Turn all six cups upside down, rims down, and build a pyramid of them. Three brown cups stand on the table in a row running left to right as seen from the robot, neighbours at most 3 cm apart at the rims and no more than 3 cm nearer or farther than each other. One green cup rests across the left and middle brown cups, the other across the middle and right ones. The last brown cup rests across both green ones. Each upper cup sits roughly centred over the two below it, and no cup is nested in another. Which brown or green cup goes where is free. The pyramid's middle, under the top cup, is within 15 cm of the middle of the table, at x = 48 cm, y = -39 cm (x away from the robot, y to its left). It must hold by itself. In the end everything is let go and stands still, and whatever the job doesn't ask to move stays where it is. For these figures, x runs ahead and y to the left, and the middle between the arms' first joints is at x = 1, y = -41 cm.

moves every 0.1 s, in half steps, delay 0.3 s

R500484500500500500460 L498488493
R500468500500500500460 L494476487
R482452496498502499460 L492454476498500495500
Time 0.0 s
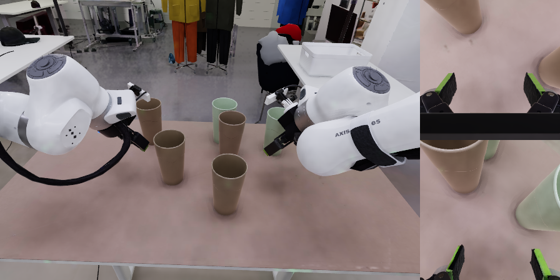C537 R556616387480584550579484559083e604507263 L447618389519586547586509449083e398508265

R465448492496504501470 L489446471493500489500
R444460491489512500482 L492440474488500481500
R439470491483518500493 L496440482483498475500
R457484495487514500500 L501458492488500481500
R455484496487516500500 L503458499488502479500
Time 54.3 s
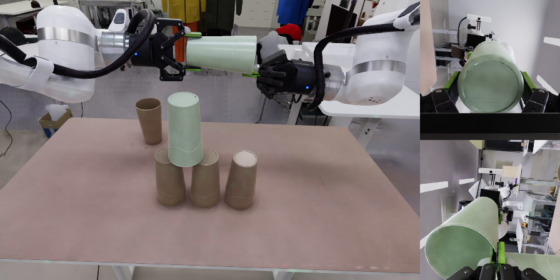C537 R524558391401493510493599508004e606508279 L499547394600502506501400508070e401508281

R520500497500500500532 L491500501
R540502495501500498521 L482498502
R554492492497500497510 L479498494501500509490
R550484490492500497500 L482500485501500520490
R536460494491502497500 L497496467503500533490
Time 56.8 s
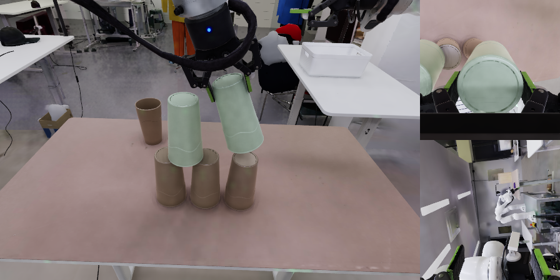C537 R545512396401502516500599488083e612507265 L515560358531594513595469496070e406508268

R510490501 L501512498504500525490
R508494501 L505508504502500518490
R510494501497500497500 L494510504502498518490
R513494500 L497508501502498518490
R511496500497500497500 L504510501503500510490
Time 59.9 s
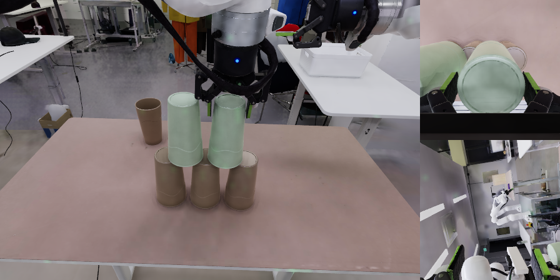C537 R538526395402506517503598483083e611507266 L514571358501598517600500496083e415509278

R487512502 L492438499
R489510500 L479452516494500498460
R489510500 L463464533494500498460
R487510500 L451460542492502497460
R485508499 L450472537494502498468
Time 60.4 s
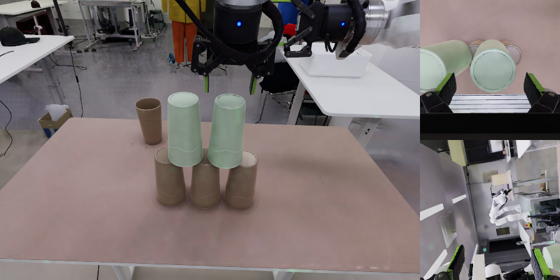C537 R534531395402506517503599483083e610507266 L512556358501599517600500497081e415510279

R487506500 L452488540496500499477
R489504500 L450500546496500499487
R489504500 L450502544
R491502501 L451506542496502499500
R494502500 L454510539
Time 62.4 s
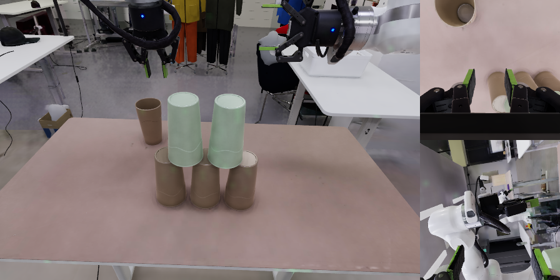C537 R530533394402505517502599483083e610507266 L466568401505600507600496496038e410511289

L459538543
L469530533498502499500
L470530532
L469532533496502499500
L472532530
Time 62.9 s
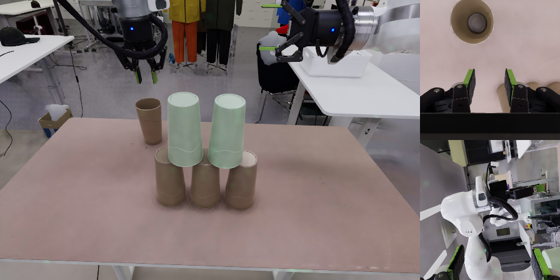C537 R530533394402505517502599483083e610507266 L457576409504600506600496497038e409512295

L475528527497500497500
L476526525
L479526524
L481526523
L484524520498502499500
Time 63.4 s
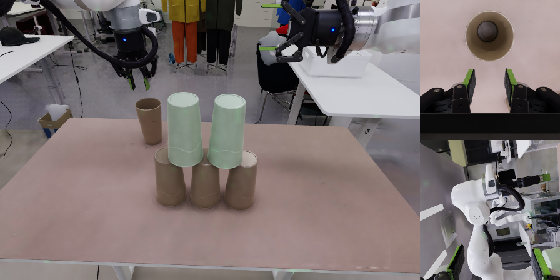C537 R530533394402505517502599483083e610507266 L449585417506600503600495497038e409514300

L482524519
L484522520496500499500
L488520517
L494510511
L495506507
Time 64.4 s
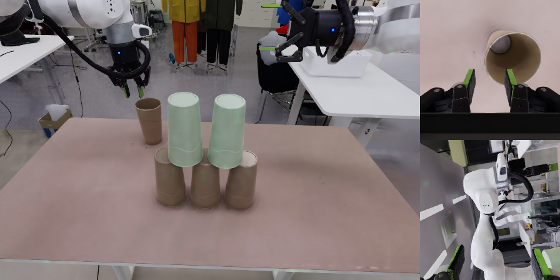C537 R530533394402505517502599483083e610507266 L442596424506600501600494497038e409518307

L499508504498500499500
L499508504
L499504502
L501498503
L501494503
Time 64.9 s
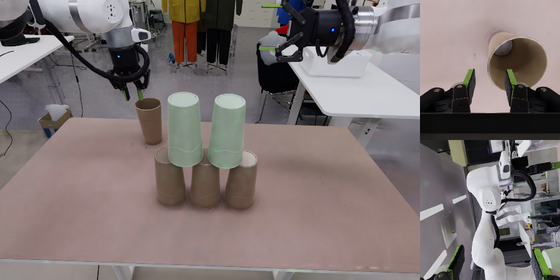C537 R530533394402505517502599483083e610507266 L441599425506600500600494497038e408518308

L502496501
hold
hold
hold
hold
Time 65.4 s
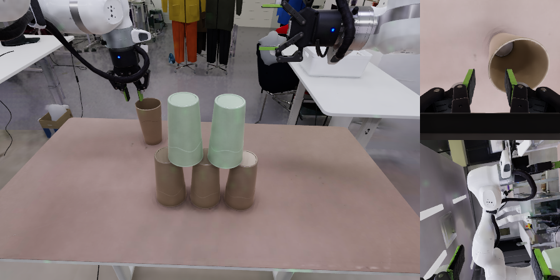C537 R530533394402505517502599483083e610507266 L441599425507600500600493497038e409519309

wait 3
L500514500
L500528500
L500536500
L502534501
L503524499500500500492
L503520499500500500492
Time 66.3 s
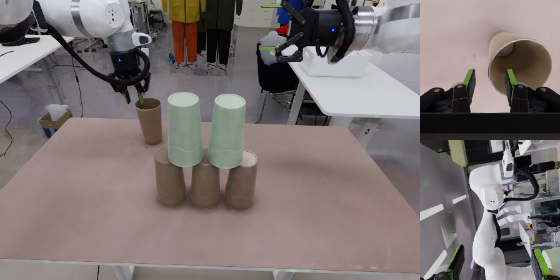C537 R530533394402505517502599483083e610507266 L441603425507600499600493497038e409519310

L502510501500500500464
L500506500501500498470
L500502500501500498473
L500502500502500501482
L500492500502500501492
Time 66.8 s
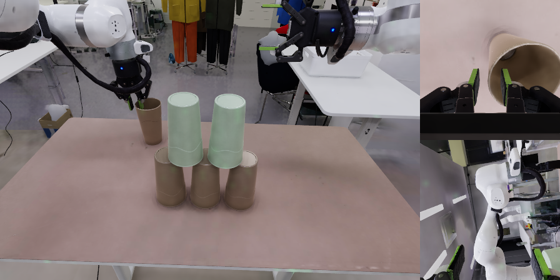C537 R530533394402505517502599483083e610507266 L441607425507600499600493497018e409520310

L501482498
L503456497
L507438492
L525430477499500497496
L540434465499500496496
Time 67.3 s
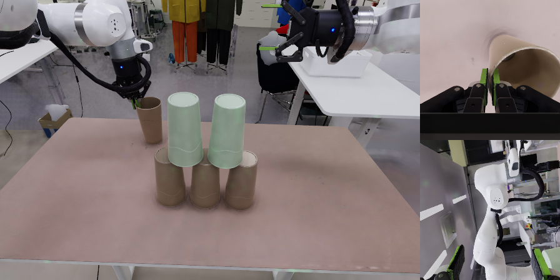C537 R530533394402505517502599483083e610507266 L441604425507600500600493496004e409519309

L550440461502500484496
L550442461505498474496
L546448459506500466496
L546452461506500464496
L548454462505500462496
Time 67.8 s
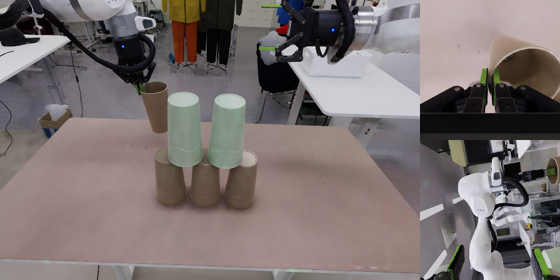C537 R530533394402505517502599483083e610507266 L451588418515599500599485496004e408516303

L544456465505500462496
L544456465505500463496
L544456467506500464496
L541458468506500466496
L537462469506498466496
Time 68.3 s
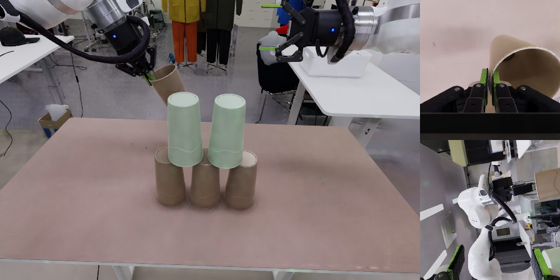C537 R530533394402505517502599483083e610507266 L464573408549587505587451495004e405510288

L535464472506500466496
L535464472506500466496
L535466474504500465496
L534466476506498466496
L532468477506498466496
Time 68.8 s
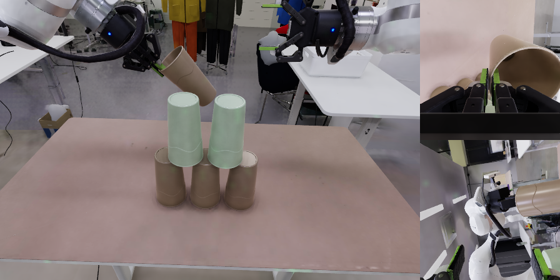C537 R530533394402505517502599483083e610507266 L474563401574567508568427492004e403508278

L530468477505498468496
L526470480506500466496
L524472481506500466496
L521476482505500463496
L521474482505500463496
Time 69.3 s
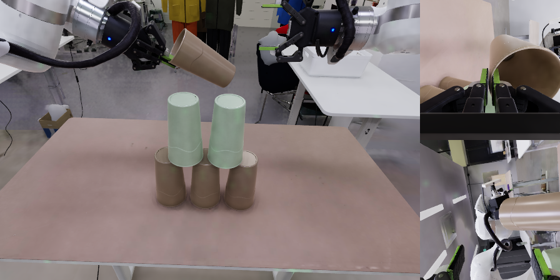C537 R530533394402505517502599483083e610507266 L483554395590541511543410488004e401508273

L520476486505500463496
L517478487506500464496
L515480488506498466496
L514484490504498470496
L513484492502500482496
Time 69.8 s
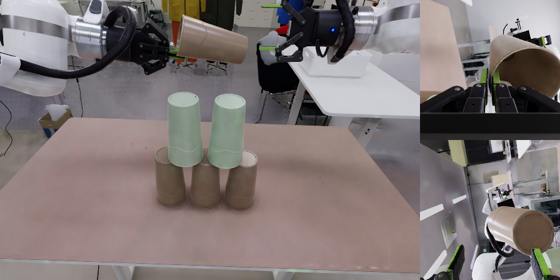C537 R530533394402505517502599483083e610507266 L488548392598513512514402485004e400507271

L512484496501500490496
L506488500
L507490498
L503496499
hold
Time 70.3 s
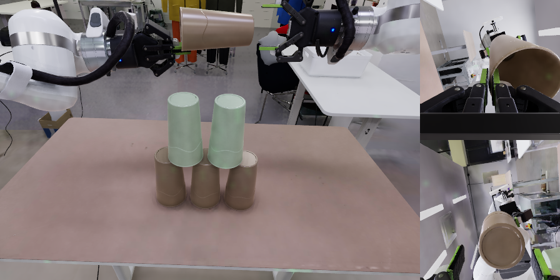C537 R530533394402505517502599483083e610507266 L491543390599494512496402482004e400507272

hold
hold
R482500498497498501500
R465500496
R451502495
R451502500
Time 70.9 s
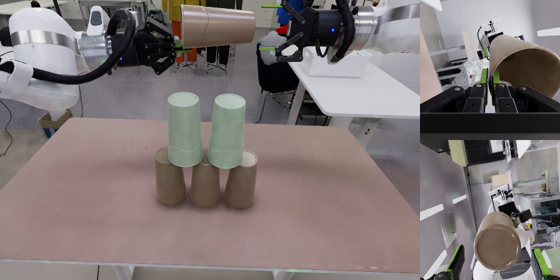C537 R529533394402505517502599483083e610507266 L491542390599494513496402482004e400507272

R462500499
R472500501
R487500502498500499460
R492500504498500499460
R497500503500500500460
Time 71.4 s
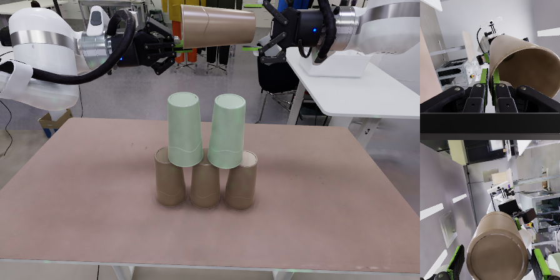C537 R518533392401505516502598482083e608507267 L492543390599494513496402482004e400507272

R497500503500500500460
R497502503500500500460 L500502500500500500534
R497502503500500500460 L500502500500500500534
R507500505 L480502497500500500532
R518498504 L460500494500500500523
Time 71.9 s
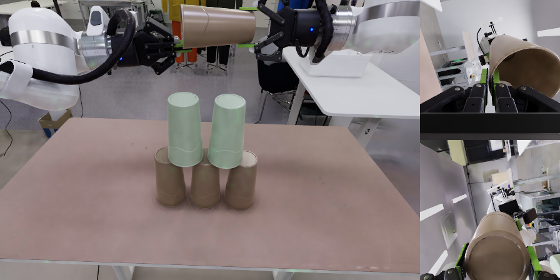C537 R518533392401505516502598481070e608507267 L491542390599494513496402482006e399507271

R520494492501498496490 L455500490500502500514
R514492478501498490490 L465500492500502500505
R501486468502500477490 L470496494
R493488466504502465490 L462490493
R486490467503500461490 L460486492500502500540
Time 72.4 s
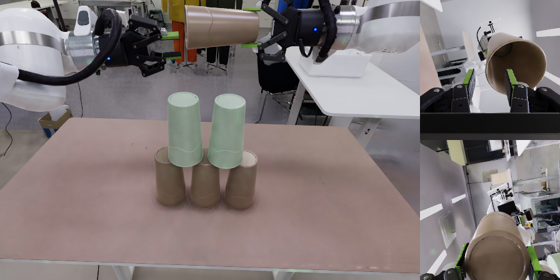C537 R520532391402508516505598483070e609507265 L484542389599493513496402482039e398507269

R487490472503500461490 L467488492500502500540
R487492472505500462490 L472490494500502500540
R482490468505502462490 L472488494499500502533
R481488465505502463490 L474488495499500502524
R484490467503502463490 L479488494500500500515
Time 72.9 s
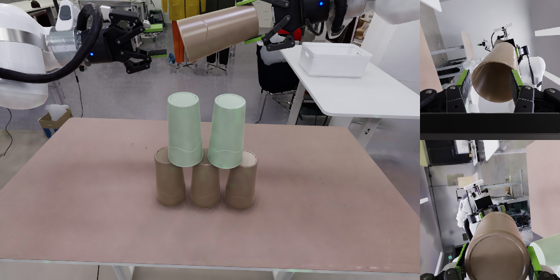C537 R517529383409538517536592488070e609507258 L476539388599493513495402482059e396508266

R482490468503500461490 L480490495500502500506
R481490465503500461490 L482492496
R480490467505502463490 L486494497
R483492471505502463490 L490494499
R484494473505502463490 L494498498
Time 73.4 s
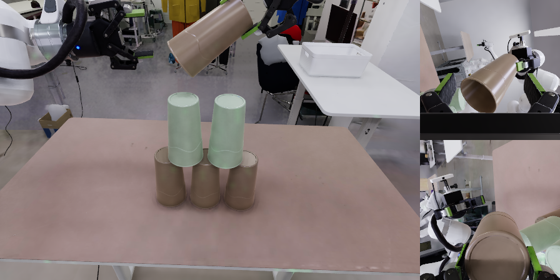C537 R511527375424563519562578492070e607508254 L471536387599493513495402482083e395508264

R483492475505502463490 L496500499
R485494478504502465490
R486494480504502465490
R489496483504502465490
R489496483504502465490
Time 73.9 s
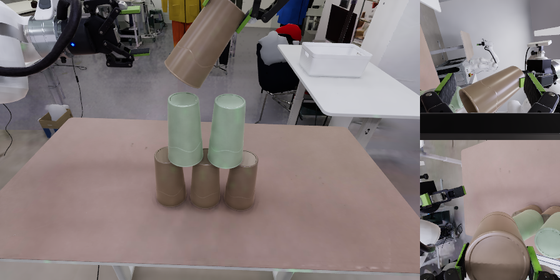C537 R506525365450584523585552495070e602507256 L469535386599493513495402482083e395508263

R494496492503502480490
R498498495503502480490
R500502494504502476490
R491500490504502476490
R494500494504502476490
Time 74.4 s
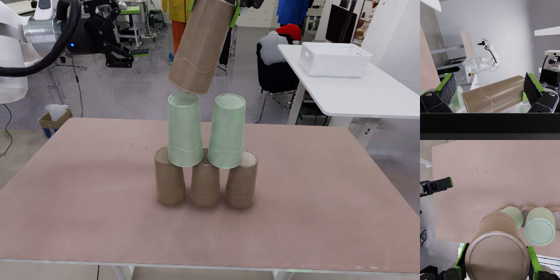C537 R503524361472592526595530497070e597507262 L469535386599493512496402482083e395508263

R503506497503502469490
R497502497502502475490
R497502501502502482490
R508504503504502482490
R503504499502502488490
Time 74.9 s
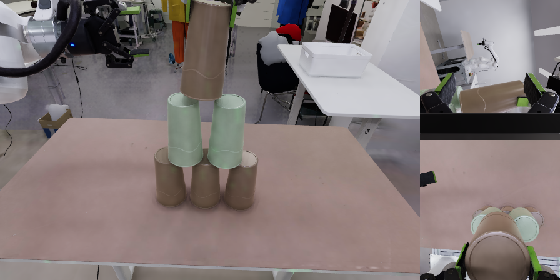C537 R501526358494595529600507497070e592508270 L469535386599493512496402482083e395508263

hold
R506496506
hold
hold
hold
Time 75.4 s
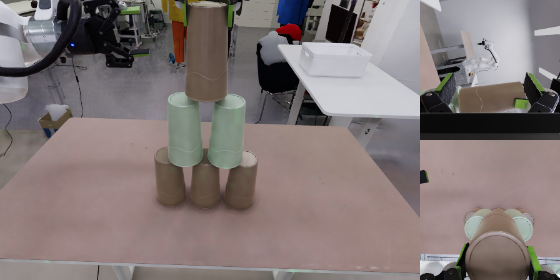C537 R501526359501595531600500497070e589509275 L469535386599493512496402482083e395508263

hold
R504508501
R504518499
R503522499
R501518498
R502512501
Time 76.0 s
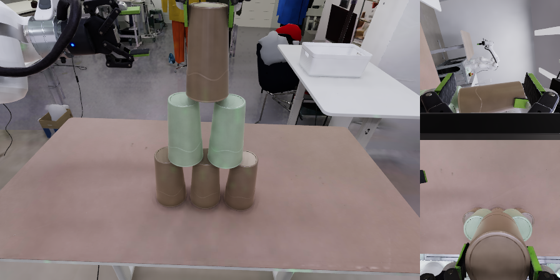C537 R502528359502595530600500496070e590509274 L469535386599493512496402482083e395508263

R502512501
R502508501
R501510498
R501508498500500500514
R501508498500500500513
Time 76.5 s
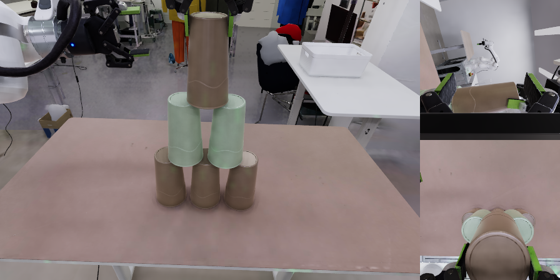C537 R502530359501595531600500496070e591509272 L469535386599493512496402482083e395508263

R501490496500500500513
R499468496500500500506
R502436488
R504424484
R515412471
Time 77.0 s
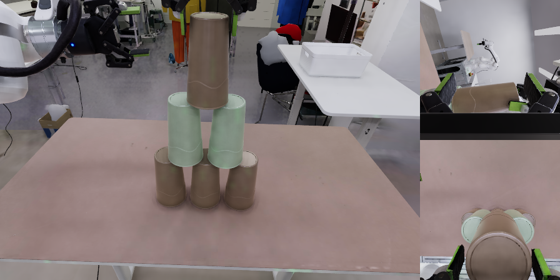C537 R502528358501595531600500496082e590509273 L469535386599493512496402482083e395508263

R525410460
R519444471
R505484491
R495510509
R496504505
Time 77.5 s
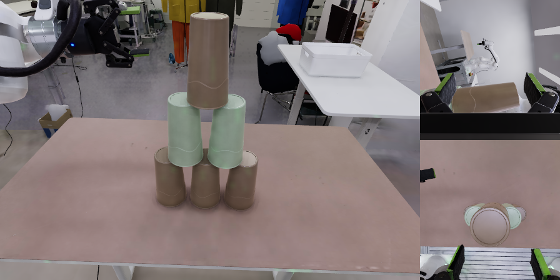C537 R506508351501595531600500496082e586510279 L469535386599493512496402482083e395508263

R501496498
hold
hold
hold
hold
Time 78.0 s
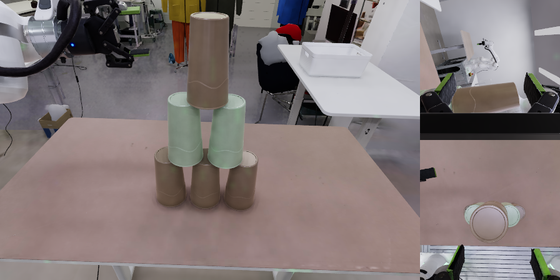C537 R506509352501595531600500496082e586511279 L469535386599493512496402482083e395508263

hold
hold
hold
hold
hold
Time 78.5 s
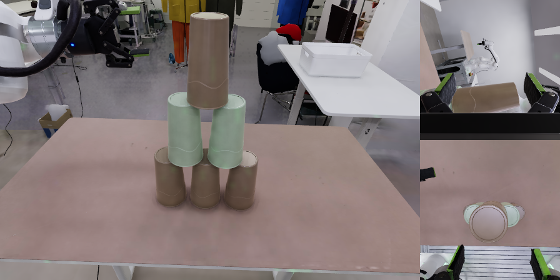C537 R506509352502595531600500496082e586511279 L469535386599493512496402482083e395508263

hold
hold
hold
hold
hold
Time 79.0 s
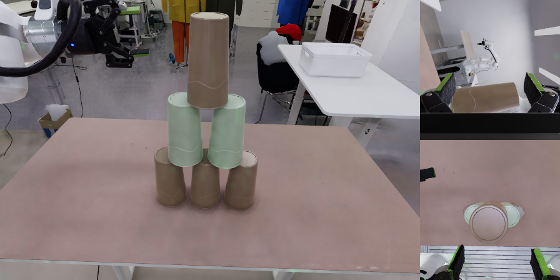C537 R506509352501595531600500496082e586511279 L469535386599493512496402482083e395508263

hold
hold
hold
hold
hold
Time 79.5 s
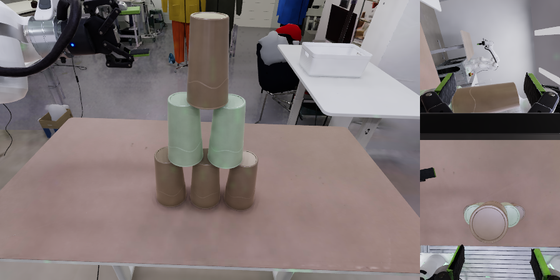C537 R506509352501595531600500496082e586511279 L469535386599493512496402482083e395508263

done
